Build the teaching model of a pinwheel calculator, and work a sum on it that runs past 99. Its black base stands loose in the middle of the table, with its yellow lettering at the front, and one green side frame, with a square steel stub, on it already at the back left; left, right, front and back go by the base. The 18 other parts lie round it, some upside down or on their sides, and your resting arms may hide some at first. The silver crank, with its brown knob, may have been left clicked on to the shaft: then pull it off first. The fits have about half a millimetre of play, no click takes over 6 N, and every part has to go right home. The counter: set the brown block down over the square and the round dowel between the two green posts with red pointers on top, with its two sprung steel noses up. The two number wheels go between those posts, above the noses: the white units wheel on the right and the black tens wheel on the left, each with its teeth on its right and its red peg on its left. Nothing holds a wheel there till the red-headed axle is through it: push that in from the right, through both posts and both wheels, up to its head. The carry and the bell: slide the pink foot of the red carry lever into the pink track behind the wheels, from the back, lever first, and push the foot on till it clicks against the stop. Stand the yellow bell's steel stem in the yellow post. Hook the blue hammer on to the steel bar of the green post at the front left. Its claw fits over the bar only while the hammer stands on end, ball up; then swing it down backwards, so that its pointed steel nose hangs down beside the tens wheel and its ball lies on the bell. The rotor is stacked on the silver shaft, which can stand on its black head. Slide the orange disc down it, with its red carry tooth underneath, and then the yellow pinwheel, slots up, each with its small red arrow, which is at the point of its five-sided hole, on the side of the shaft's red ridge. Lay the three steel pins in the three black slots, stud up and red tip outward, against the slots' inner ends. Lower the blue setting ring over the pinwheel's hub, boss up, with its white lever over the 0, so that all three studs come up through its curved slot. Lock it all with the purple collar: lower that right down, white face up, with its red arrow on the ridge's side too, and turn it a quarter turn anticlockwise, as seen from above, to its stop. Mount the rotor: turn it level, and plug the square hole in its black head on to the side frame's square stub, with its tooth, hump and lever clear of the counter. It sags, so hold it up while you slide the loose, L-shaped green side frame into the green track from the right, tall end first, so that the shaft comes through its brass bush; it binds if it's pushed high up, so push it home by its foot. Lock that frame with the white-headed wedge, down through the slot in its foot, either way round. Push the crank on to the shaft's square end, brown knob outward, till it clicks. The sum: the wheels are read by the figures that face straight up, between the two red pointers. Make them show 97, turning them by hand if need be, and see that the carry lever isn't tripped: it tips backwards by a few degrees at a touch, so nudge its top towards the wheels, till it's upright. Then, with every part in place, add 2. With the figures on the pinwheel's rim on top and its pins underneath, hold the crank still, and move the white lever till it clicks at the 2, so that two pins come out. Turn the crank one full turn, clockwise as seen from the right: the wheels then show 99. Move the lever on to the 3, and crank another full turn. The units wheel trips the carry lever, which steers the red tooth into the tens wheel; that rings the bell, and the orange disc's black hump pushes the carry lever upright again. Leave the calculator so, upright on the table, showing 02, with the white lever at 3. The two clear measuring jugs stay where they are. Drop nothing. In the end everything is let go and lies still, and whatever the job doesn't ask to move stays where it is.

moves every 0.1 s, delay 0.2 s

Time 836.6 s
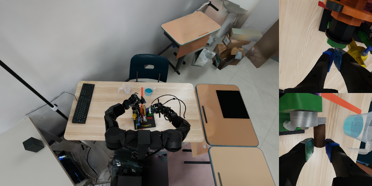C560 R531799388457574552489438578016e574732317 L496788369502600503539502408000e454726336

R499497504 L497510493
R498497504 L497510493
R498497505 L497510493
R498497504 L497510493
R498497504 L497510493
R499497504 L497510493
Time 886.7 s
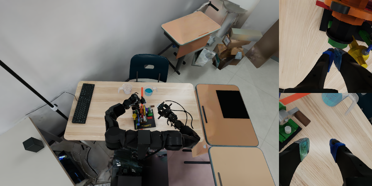C560 R545783382467562571568463563031e585730298 L495788369501600502537502407000e454727336

R515496489493514511500 L500510493
R515496487493514510500 L500510493
R515494487493514510500 L500510493
R514495484492513511500 L500510493
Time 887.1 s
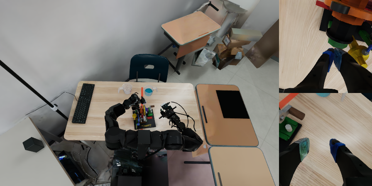C560 R551781378472563572584480550031e588728293 L495788369501600502537502407000e454727336

R515494484492513511500 L500510493
R514494482492512511500 L500510493
R513493481492512511500 L500510493
R512492478492512512500 L500510493
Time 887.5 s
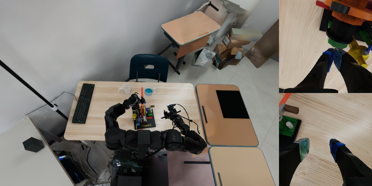C560 R558779372476567570594500533031e591723287 L495788369501600502537502407000e454727336

R511489478492511512500 L500510493
R510487476491510512500 L500510493
R508485475492509512500 L500510493
R503491484495505506500 L500510493
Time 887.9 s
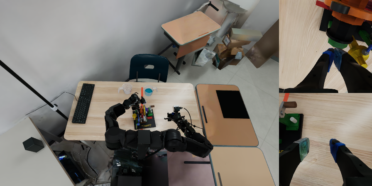C560 R564776363476571566597520515031e595714282 L495788369501600502537502407000e454727336

R499489481494503507500e498491481 L500510493
R499482473491506513500e490500460 L500510493
R499482472491506513500 L500510493
R498483477494505510500 L500510493
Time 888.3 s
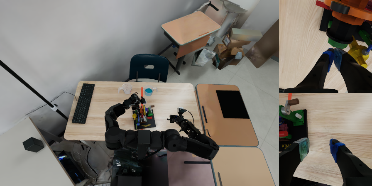C560 R567771354472574561595532503031e596705278 L495788369501600502537502407000e454727336

R497490488497502505500e489508479 L500510493
R498496496e494507491 L500510493
R498498500 L500510493
R497499498 L500510493
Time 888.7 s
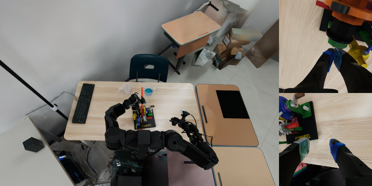C560 R567766347468576557591542495031e592706266 L495788369501600502537502407000e454727336

R498499498 L500510493
R498500498 L500510493
L500510493
L500510493
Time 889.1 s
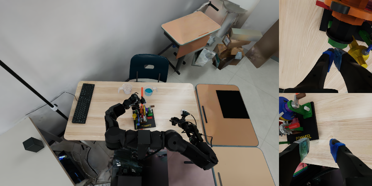C560 R566766347468575557590543495031e592707266 L495788369501600502537502407000e454727336

L500497494
L499483496
L494471495500495498500
L492463498503491495500
L485473494504488492500
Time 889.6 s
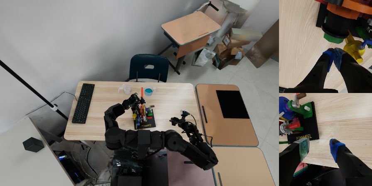C560 R566766347467575557590543495031e591707266 L494786367500600500538500408000e452726336

L482485491505486490500e462490484
L480492487504485490500e461490480
L478494486503486492500
L481493486503486491500
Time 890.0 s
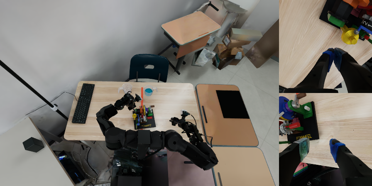C560 R566766347467575557590543495031e591707266 L489776366511599507555500417000e440723331

L481494486504485490500
L481493486504485490500
L479494485503485491500
L480494486503485491500
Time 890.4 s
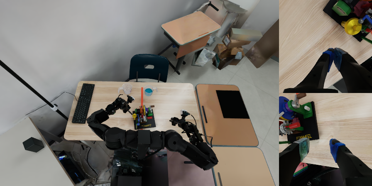C560 R566766347467575557590543495031e591707266 L482773362522596516572495430000e427720321

L479494486503484491500
L479494486503484491500
L479494486503485491500
L479494486503485491500
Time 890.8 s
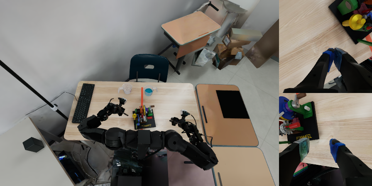C560 R566766347467575557590543495031e591707266 L475771359529592525583488446000e419716309

L478494485503485492500
L478495485503485492500
L479495485502485492500
L481495484502484489500e509523445
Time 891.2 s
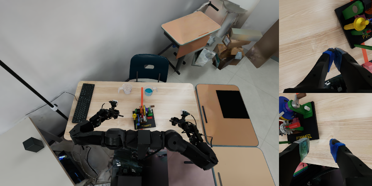C560 R566766347467575557590543495031e591707266 L466767356534585539592478467000e413705297

L476494482503482489500e515533436
L470494481503480489500e521537430
L464495482502481494500e521531437
L460497483501481497500e523524444
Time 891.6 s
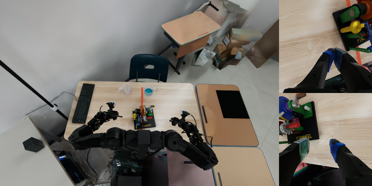C560 R566766347467575557590543495031e591707266 L466765355540580544591469473000e414707288

L467497485500485498500
L484497491500491497500
L495497496501495497500e514514486
L496496497502495497500e516518486
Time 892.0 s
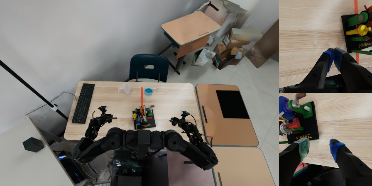C560 R566766347467575557590543495031e591707266 L455764351535578553593465491000e421716272

L496495499503495496500
L497495500502497498500
L499497500
Le505507499
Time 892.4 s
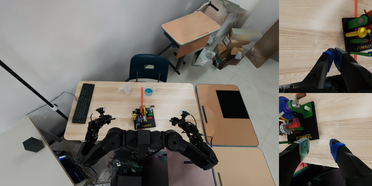C560 R566766347467575557590543495031e591707266 L453763350534576556592461496000e425720267

L501498500e505507499
L501497502
L501498501
hold
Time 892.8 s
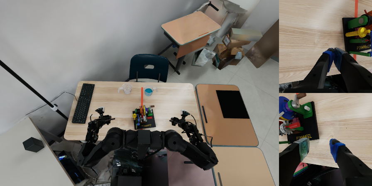C560 R566766347467575557590543495031e591707266 L453763350534576556592460498000e427722266

hold
hold
hold
hold
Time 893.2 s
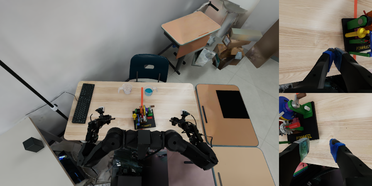C560 R566766347467575557590543495031e591707266 L453762350534575556592460497000e427722267

L500500500500500500540
L500500500500500500540
L500500500500500500529
L500500500500500500509
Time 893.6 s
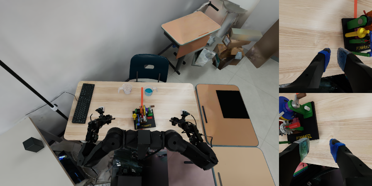C560 R566766347467575557590543495031e591707266 L453762350534575556592461497011e427722267

hold
hold
hold
hold
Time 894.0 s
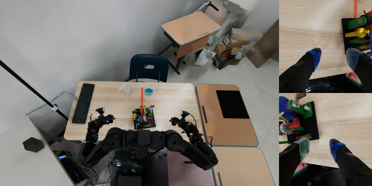C560 R566766347467575557590543495031e591707266 L453762350534575556592461497040e427722267

hold
hold
hold
hold
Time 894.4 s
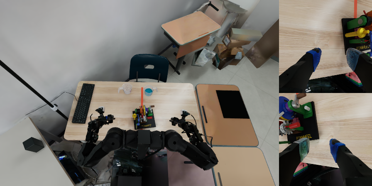C560 R566766347467575557590543495031e591707266 L453762350534575556592461497040e427722267

hold
hold
hold
hold
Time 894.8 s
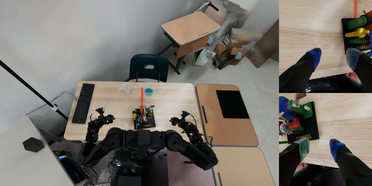C560 R566766347467575557590543495031e591707266 L453762350534575556592461497040e427722267

hold
hold
hold
hold
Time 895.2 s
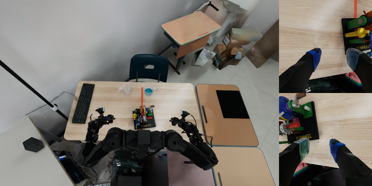C560 R566766347467575557590543495031e591707266 L453762350534575556592461497040e427722267

done
